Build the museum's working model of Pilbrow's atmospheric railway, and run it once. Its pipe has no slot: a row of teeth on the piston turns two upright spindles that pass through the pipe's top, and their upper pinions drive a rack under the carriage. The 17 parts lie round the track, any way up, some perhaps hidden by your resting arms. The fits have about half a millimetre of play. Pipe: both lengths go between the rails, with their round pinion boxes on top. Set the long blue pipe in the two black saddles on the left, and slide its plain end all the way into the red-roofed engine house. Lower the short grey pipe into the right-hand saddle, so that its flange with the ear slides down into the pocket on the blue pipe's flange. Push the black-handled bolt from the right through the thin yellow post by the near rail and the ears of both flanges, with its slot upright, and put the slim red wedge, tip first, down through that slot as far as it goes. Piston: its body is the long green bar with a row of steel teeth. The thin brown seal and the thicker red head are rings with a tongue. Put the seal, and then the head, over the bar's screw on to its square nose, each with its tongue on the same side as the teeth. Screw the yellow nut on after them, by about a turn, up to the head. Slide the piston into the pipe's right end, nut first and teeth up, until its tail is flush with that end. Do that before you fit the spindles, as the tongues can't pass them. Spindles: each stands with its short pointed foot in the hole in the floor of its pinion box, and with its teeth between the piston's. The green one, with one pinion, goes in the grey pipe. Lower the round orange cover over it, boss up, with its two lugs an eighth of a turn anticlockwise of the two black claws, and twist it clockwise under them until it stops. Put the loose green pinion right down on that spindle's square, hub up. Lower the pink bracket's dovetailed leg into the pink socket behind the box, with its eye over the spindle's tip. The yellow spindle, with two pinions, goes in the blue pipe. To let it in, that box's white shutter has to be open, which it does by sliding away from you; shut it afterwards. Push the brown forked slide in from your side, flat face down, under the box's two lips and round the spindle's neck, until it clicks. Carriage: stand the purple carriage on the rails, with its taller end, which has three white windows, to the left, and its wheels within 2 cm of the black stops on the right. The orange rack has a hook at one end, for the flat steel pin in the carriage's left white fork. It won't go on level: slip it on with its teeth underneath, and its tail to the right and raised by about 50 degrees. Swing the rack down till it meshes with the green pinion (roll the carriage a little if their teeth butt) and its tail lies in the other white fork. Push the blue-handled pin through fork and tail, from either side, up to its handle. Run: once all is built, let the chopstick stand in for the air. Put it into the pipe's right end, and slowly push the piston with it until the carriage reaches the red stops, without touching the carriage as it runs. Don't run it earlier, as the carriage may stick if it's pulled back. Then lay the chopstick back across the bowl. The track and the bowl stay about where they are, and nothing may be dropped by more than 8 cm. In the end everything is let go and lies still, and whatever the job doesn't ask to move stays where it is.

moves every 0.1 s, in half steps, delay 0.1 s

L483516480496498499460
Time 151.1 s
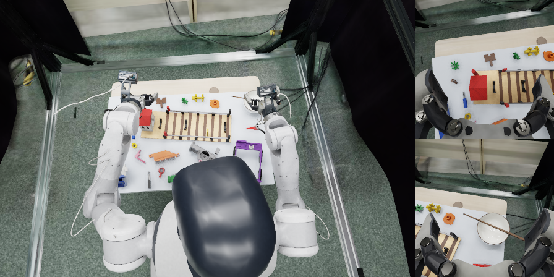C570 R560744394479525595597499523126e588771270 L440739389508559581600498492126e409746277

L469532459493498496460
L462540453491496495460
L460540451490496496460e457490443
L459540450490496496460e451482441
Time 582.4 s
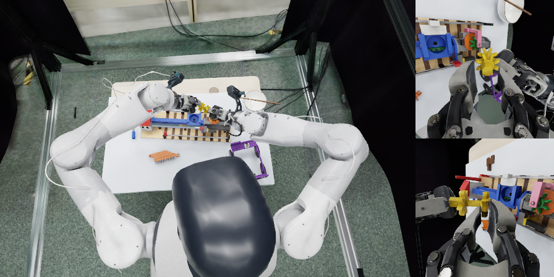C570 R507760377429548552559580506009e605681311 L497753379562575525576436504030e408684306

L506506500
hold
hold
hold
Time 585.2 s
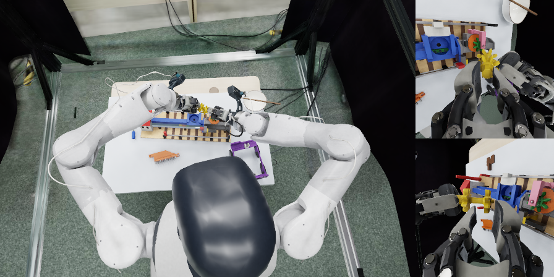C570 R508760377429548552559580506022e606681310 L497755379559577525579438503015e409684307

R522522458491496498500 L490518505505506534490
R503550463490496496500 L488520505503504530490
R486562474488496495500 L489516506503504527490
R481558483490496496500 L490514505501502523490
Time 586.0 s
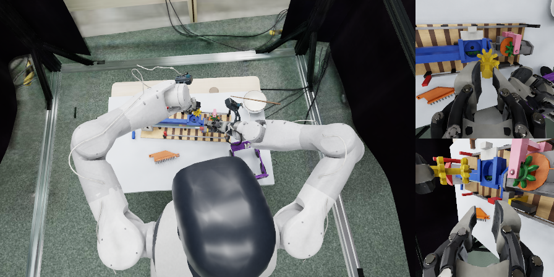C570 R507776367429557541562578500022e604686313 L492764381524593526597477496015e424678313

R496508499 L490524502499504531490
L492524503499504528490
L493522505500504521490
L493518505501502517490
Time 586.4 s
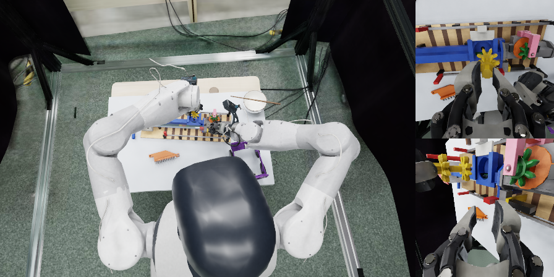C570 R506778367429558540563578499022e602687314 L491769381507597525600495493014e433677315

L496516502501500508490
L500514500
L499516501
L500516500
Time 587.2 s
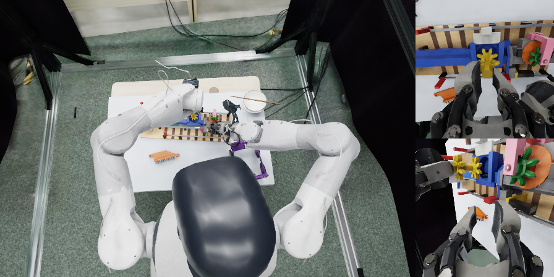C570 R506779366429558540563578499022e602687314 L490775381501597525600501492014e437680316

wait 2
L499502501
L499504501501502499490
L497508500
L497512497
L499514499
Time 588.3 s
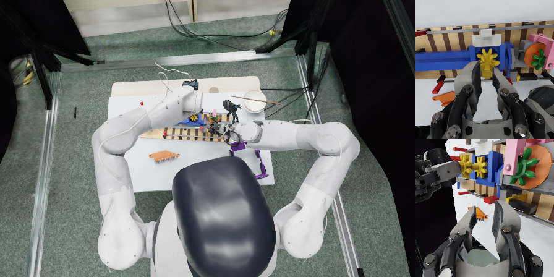C570 R506779366429558540563578499022e602687314 L490778381502597526600500491014e437682317

L499514499
L499514499
L500516500
L500516500
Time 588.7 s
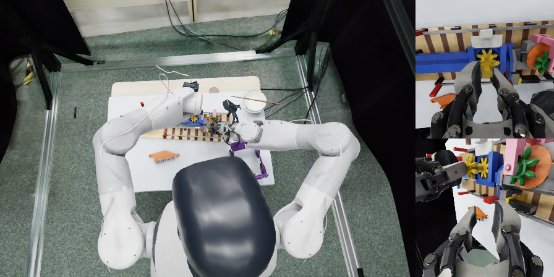C570 R506779366429558540563578499022e602687314 L490781381502597526600500491014e437684317

L500514500
L499508501
L499504499
L500500500
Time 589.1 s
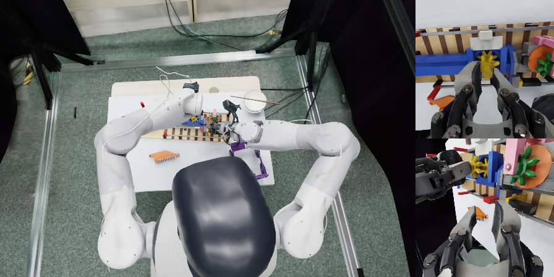C570 R506779366429558540563578499022e602687314 L490783382502596526600500492014e438685317

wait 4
L500500500500500500514
L500500500500500500510
L500500500500500500508
hold
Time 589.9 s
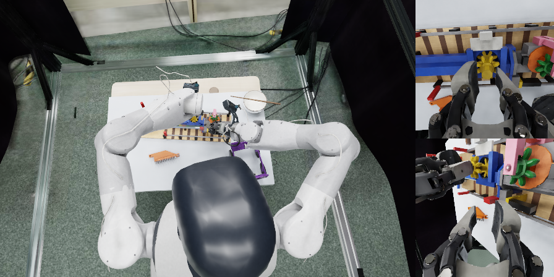C570 R506779366429558540563578499022e602687314 L490783382502597526600500492023e438685317

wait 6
R517494499501500496500 L499492499
R531490501502502494500 L500486497
R534488504502502494500 L500482497
R528492501502500494500 L501484499
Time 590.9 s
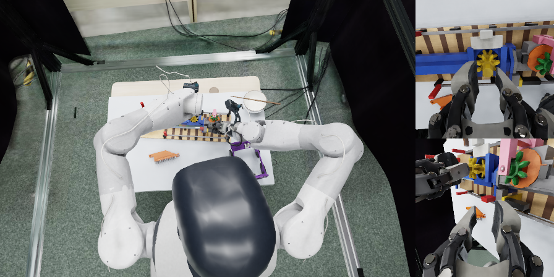C570 R510777367431559541565576499022e604685313 L490782381502597526600500491024e437684317

R521492500502500494500 L500486500
R518494500 L499488499
R517494499503500497500 L499488499
R517496499 L501490499
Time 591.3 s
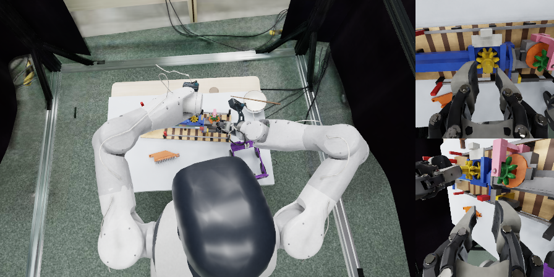C570 R514776367433561542567574500022e606683311 L490780381502597526600500491024e437683317

R516496500503502497500 L501490499
R516496500 L501490499
R508496499 L500492500
R504498498 L500494500
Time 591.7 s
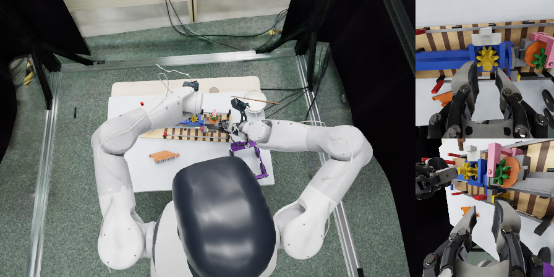C570 R516775367434562543569573500022e607682310 L490778381502597526600500491024e437682317

hold
hold
hold
R531490501502500491500 L502500525506502502476
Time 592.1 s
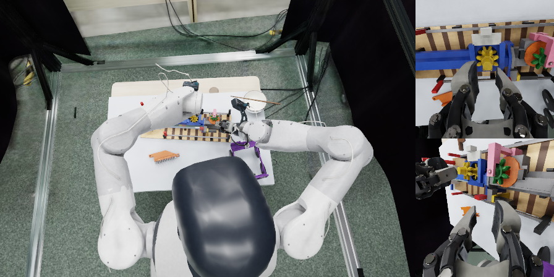C570 R516775367434562543569573500022e608681309 L490778381502597526600500491024e437682317

R560482502505500486500 L502502549512504505476
R570474506506502484500 L502508558513504503488
R571476504506502484500 L502518561514504505500
R568476504505502486500 L502524561516504506500
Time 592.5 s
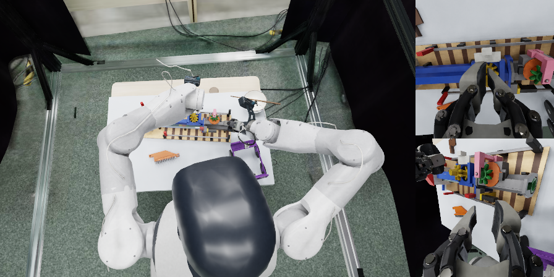C570 R528772367441567545576565502022e612677303 L490778390501594534599503489000e441684318

R570476506505502486500 L502528558513506506500
R568476504506502484500 L500528548510504506500
R571476504506502484500 L498528538509502505500
R570476503505502486500 L501528533510504504500e521542500
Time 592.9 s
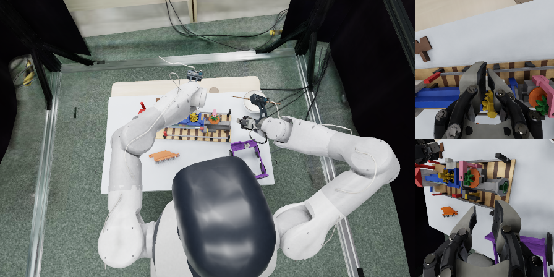C570 R542768368449572548583556503022e617671295 L491783401498591542599509486000e449691319

R570476506505502486500 L498530520506502502500
R568476504505502486500 L503532503
R564478503505502486500 L503526500
R541484502502502491500 L501516501
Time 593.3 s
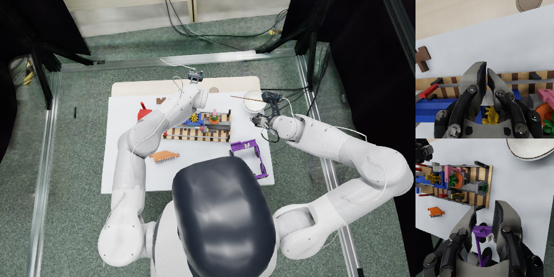C570 R556764369458575551588547504022e620667287 L491788405498589545598510485000e451697319

R533488502501502493500 L500508500
R534490501502500491500
R533488502502500491500
R527490503
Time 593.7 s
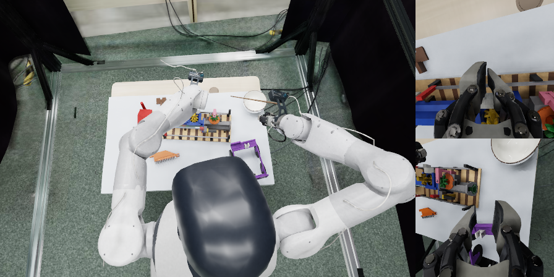C570 R563761369463577552591541504022e621665283 L491790405498589545598510485000e452698319

R521492503501500496500
R519494503
R516494500501500496500
R514494502
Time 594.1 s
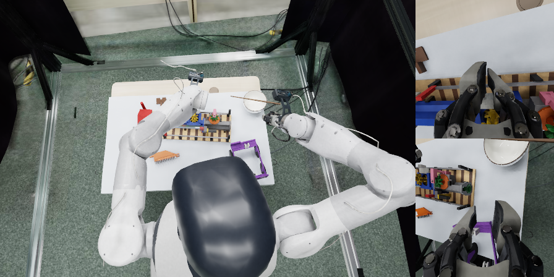C570 R568760369465578552592538504022e621663281 L491790405498589545598510485000e452698319

R514494502501500496500
R514494502
R509496502
R504498501
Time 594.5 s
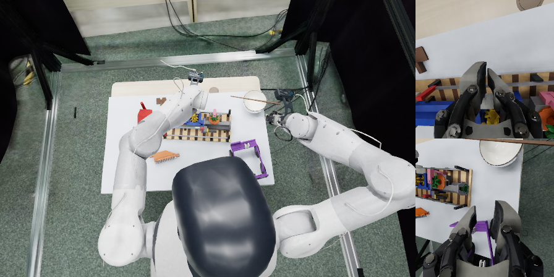C570 R570759369467578553593536504022e621663280 L491790405498589545598510485000e452698319

hold
hold
hold
L500500494
L499500489
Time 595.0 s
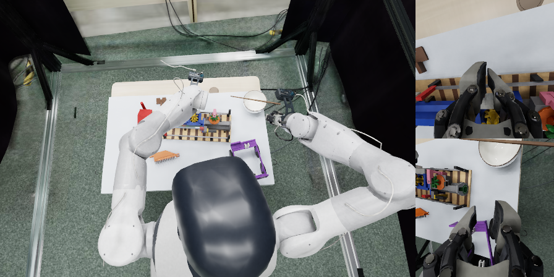C570 R571759369467578553593536504022e621662279 L491790404497589545598511485000e452698319

L499498492
L502494491
L502496489
L504496490
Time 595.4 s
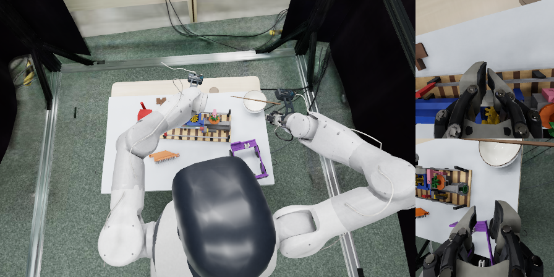C570 R570759369467578553593536505022e621662279 L490790402497589545598511485000e450697319

L504496490
L503496487
L504496490
L502496489
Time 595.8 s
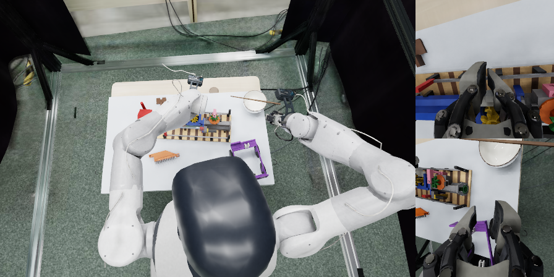C570 R570759369467578553593536505022e621662279 L490790400497589545598511485000e448696319

L503496487
L504496490
L504496496
L504496498
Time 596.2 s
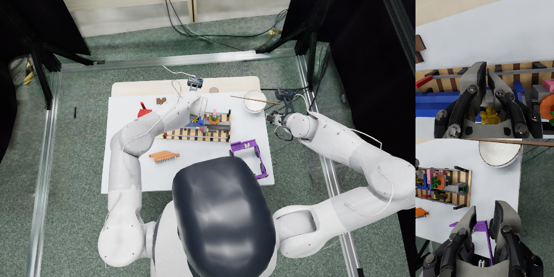C570 R570759369467578553593536505022e621662279 L490790398497589545598511485000e446695319

L504496498
L504496498
L504498498
L500500500
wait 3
L499478507500500500535
L497456513500498500535
L467458519500494497526
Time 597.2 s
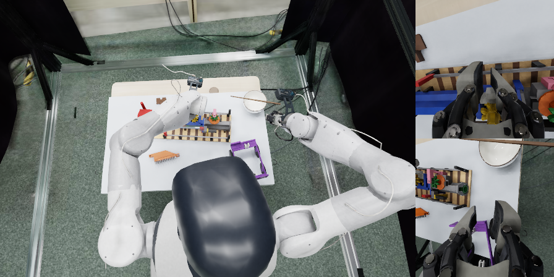C570 R570759369467578553593536505022e621662279 L490788398497590544598510485018e445693319

L439476518498490496508
L433490512497490497500
L435494510497490497500
L430498510497490497500
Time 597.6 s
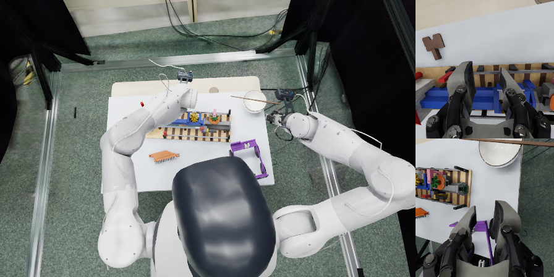C570 R570759369467578553593536505022e621662279 L480784401497590543599508490035e439690318

L423498512497488497500e453508493
L424500510497488497500e454512491
L425506509497486495500
L427508507497488495500
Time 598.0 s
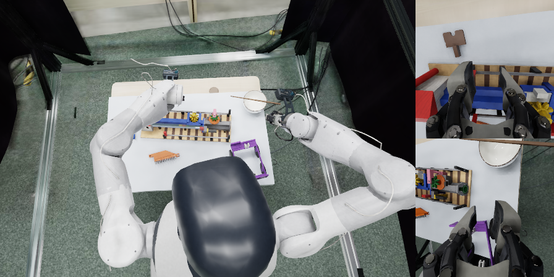C570 R570759369467578553593536505022e621662279 L465783403496591540600505498035e431691317

L428518509497488497500
L431530508497488497500
L437534505497488497500
L456522504497492500500
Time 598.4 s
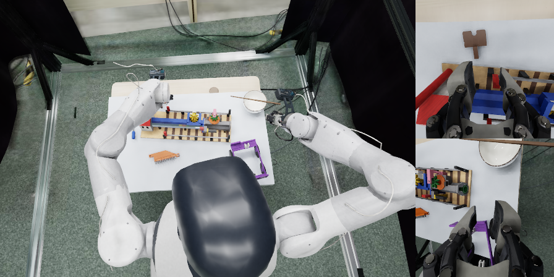C570 R570759369467578553593536505022e621662279 L452787404496592538600502506035e427694315

L473524503497494500500
L483532504499494499500
L482536503
L486528504499496499500
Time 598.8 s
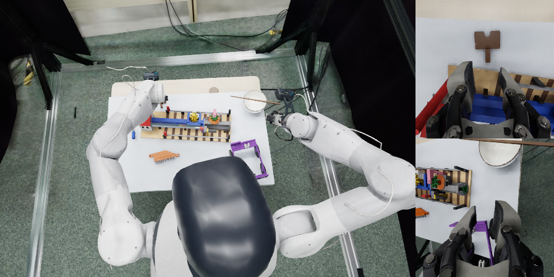C570 R570759369467578553593536505022e621662279 L447792405495593536599501510035e427698315

L489518503
L493514502
L496516502
L499518501
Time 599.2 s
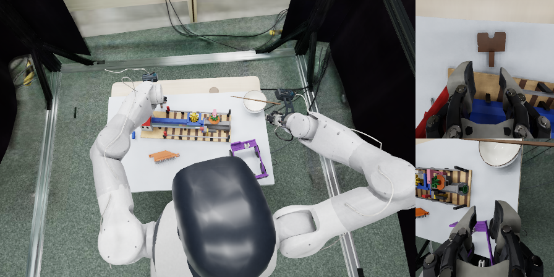C570 R570759369467578553593536505022e621662279 L445796406496593536599500511035e428701316

L497516503
L497516503
L497514503
L499508501
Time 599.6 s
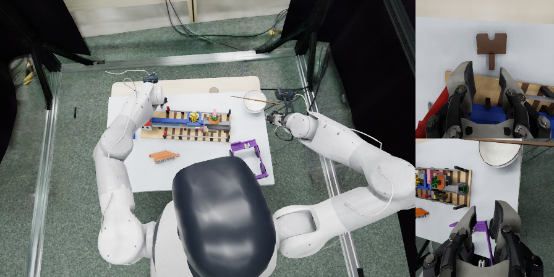C570 R570759369467578553593536505022e621662279 L445799406496593536599500512035e430704316

hold
hold
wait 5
L499506501
L497512503
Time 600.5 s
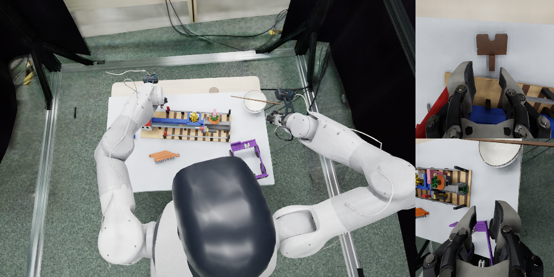C570 R570759369467578553593536505022e621662279 L445800406495593536599500512035e430705316

L499510501
L497510500
L499512501
L499510501
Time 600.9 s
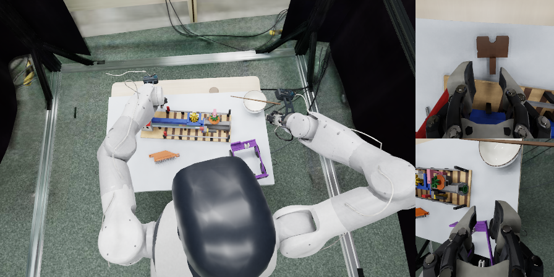C570 R570759369467578553593536505022e621662279 L445802407495593536599500512035e432707316

L500512500
L500514500
L500510500
L500508500
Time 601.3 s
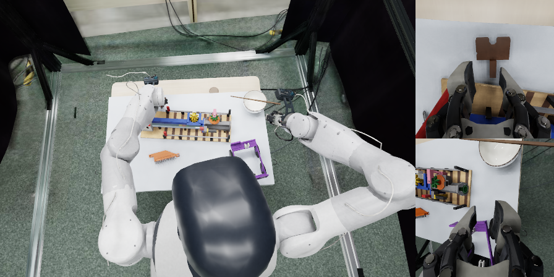C570 R570759369467578553593536505022e621662279 L445804407495593536599500512035e434709316

L499512501
L500510500
L499510499
L499512501
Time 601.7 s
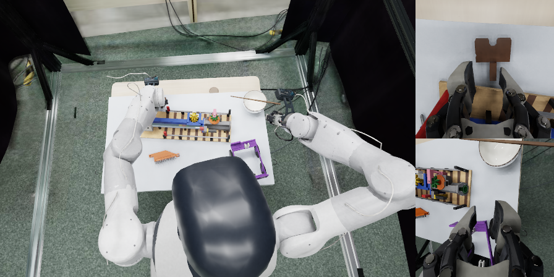C570 R570759369467578553593536505022e621662279 L445806407495593536599500512035e435711316

L500510500
L499504499
hold
hold
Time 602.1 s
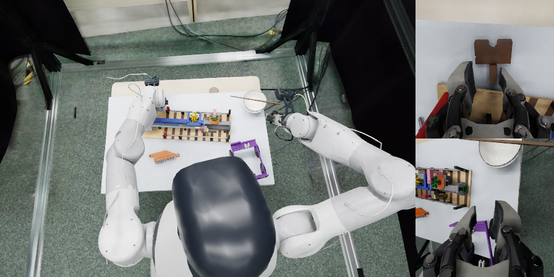C570 R570759369467578553593536505022e621662279 L445807407495593536599500512035e437712316

hold
L499500499500500500465
L500500500500500500465
L500498500501500501478
L500498500501500501491
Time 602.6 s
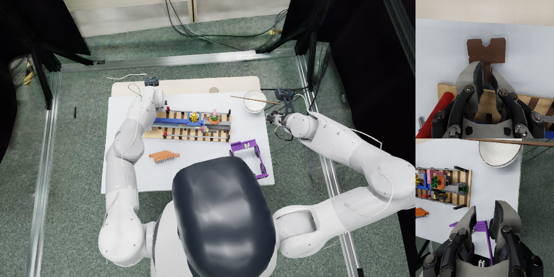C570 R570759369467578553593536505022e621662279 L445807407495593536599501512010e437712316

L501498501500500500491
L501498501500500500491
hold
hold
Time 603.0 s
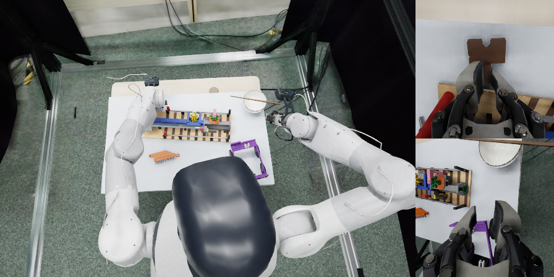C570 R570759369467578553593536505022e621663280 L445807407495593536599501511010e436712316

hold
hold
R472510499495498509500 L500482500
R442520496488496516500 L499464499
R436524494486496519500 L500458500
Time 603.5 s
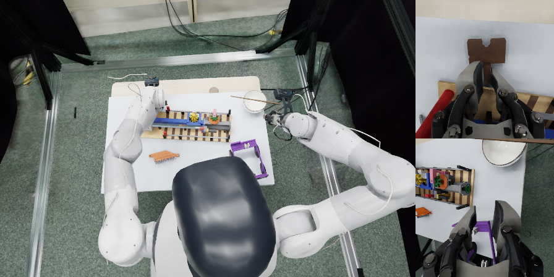C570 R567760369463578551592540504022e621663281 L445806407495593536599501512010e434710316

R436524494486496519500 L508448494
R433524494486496519500 L518436486500504500491
R437524492487494518500 L519432488
R439524494485494516500 L523436483501506499491
